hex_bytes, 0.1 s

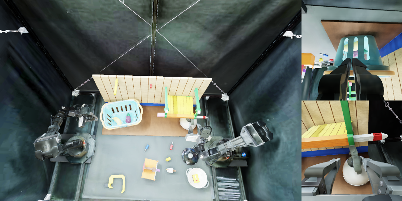R 306 1066 347, -5 29 95, 99 14 1, 47. L -341 1115 402, 76 65 2, -3 0 100, 0. Camera 1228, 2 90 44, 100 -2 0

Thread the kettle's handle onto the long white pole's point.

8008008008008008003F6800800800800800800FFF
